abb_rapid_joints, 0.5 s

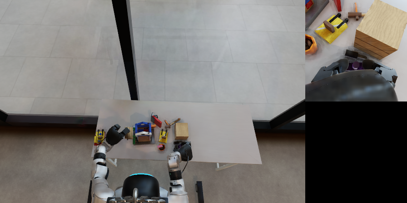R joints -10 -8 6 -6 -3 73 -50, 292 -209 22, 59 22 -78, 45 -89 9, 28, tips -20 69 129, -21 103 123, -51 43 53. L joints -36 23 -14 62 90 -37 79, 356 102 96, 55 -61 -57, 17 -58 79, 12, tips 19 73 123, 13 85 122, 47 33 51. Camera 31 -30 1110, 45 -1 -89, 0 -100 2
T_ROB_R: MoveAbsJ [-10.1,-7.8,6.5,-6.5,-2.6,72.6,-50.4], vmax, fine, tool0;
T_ROB_R: g_MoveTo 28.0;
T_ROB_R: Set_thumb [-20.4,69.3,129.2];
T_ROB_R: Set_index [-21.2,102.9,123.2];
T_ROB_R: Set_middle [-50.7,42.7,53.2];
T_ROB_L: MoveAbsJ [-36.5,23.5,-14.3,61.6,89.6,-37.0,78.7], vmax, fine, tool0;
T_ROB_L: g_MoveTo 11.6;
T_ROB_L: Set_thumb [18.9,72.6,123.4];
T_ROB_L: Set_index [13.3,85.1,121.8];
T_ROB_L: Set_middle [47.2,33.2,50.8];

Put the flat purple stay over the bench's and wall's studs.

T_ROB_R: MoveAbsJ [-10.1,-7.8,6.4,-6.1,-2.4,72.4,-50.2], vmax, fine, tool0;
T_ROB_R: g_MoveTo 0.0;
T_ROB_R: Set_thumb [-19.3,79.9,126.2];
T_ROB_R: Set_index [-18.9,96.4,121.1];
T_ROB_L: g_MoveTo 13.2;
T_ROB_L: Set_thumb [18.8,73.0,123.3];
T_ROB_L: Set_index [13.2,84.8,121.7];
